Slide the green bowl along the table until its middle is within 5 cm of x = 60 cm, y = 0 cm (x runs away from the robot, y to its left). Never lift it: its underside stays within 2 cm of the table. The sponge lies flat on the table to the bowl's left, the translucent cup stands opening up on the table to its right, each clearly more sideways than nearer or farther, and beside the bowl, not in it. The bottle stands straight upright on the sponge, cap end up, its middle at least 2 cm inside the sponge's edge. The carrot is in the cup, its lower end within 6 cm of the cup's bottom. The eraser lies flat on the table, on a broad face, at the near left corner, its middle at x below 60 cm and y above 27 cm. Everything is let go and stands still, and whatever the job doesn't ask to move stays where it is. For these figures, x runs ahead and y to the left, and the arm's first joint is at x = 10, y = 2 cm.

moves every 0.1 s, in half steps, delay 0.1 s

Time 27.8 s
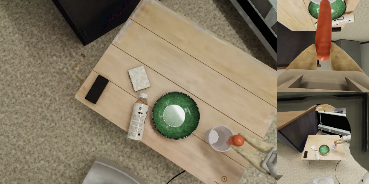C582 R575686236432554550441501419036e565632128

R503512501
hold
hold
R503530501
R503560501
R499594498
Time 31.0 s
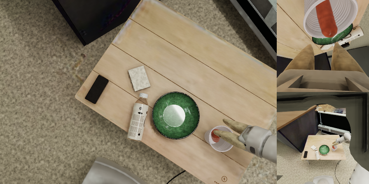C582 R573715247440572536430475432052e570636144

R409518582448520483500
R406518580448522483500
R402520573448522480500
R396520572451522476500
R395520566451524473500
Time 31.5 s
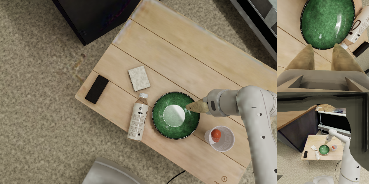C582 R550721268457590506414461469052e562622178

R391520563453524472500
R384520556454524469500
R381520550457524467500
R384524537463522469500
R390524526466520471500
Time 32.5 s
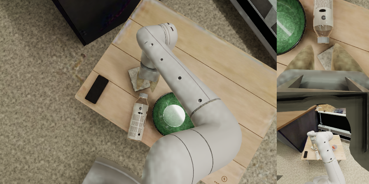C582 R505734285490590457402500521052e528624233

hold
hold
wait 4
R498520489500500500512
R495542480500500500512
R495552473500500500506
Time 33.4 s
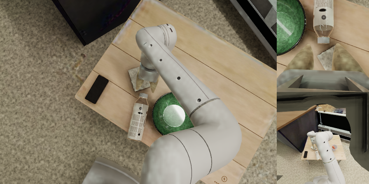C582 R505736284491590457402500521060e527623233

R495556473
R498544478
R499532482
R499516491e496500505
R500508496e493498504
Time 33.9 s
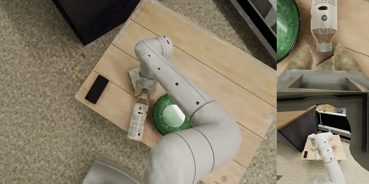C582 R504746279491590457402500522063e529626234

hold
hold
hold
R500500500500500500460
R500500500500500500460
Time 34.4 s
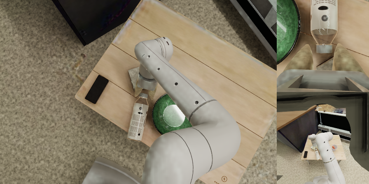C582 R504747279491590457402500522063e528626234

R500500500500500500460
R500500500500500500464
R500500500500500500464
R500500500500500500464
R500474500
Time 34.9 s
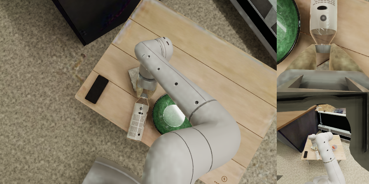C582 R504747279491590457402500522037e528625234

R500450500
R499412505504496507490
R497388507510492513490
R499372514519488519490
R498368515523482526490
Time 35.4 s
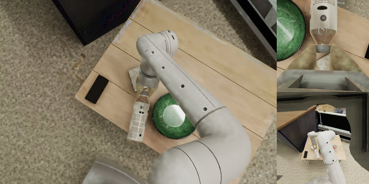C582 R504728280487591461402493516037e530616226

R498370520531478533490
R497374523536474537490
R498400524540472536490
R498426527545472536490e534482428
R498454524546472533490e537496433
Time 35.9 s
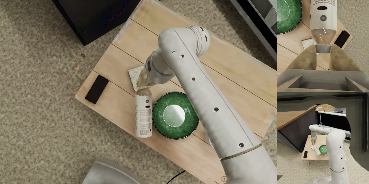C582 R502699285465592484409462484037e538607206

R500470523546474531490
R496486521549474531490
R499496522550474528490
R500502519550476526490
R498502520554478524490
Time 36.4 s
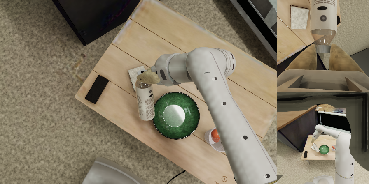C582 R500692292443582509429457445037e548610193

R497502518556480523490
R498502520556480523490
R497506518554484519490
R498508520551488519490
R499520514540492513490
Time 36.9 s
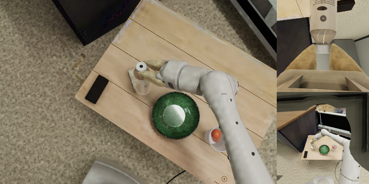C582 R499693298424556535451487414037e561628183

R500532512529496510490
R500536504515498505490
R500540500
R500522500
R500510500
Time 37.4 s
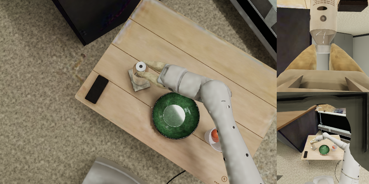C582 R499700300420544541454500411037e567641180

R500504500
R500504500
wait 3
R500502500500500500530
R500502500500500500530
R500500500500500500525
R500496500500500500506
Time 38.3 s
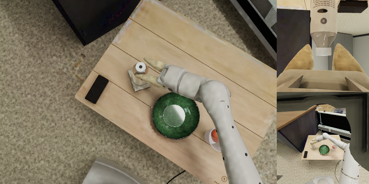C582 R499701300420544541454500411063e567642180

hold
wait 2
R516486492
R532472483
R554448493
R563432504
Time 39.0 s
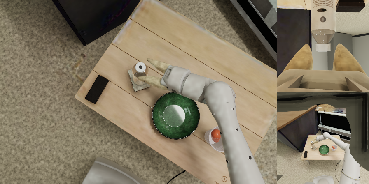C582 R502697298420544540455500411066e567640179

R554430524
R543434537
R525446538
R518460534
R509480518
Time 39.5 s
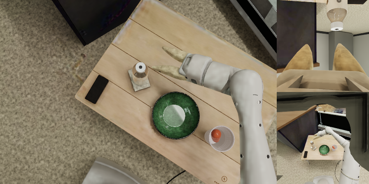C582 R514682304420544541454500411066e565635181

R503492505
R502500499
hold
hold
hold
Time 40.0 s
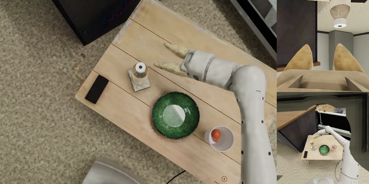C582 R514680306420544541455500411066e564635183

hold
hold
hold
hold
hold
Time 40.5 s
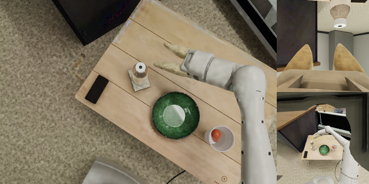C582 R514680306420544541454500411066e564635183

hold
hold
hold
hold
hold
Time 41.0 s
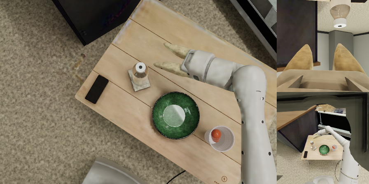C582 R514680306420544541454500411066e564635183

done
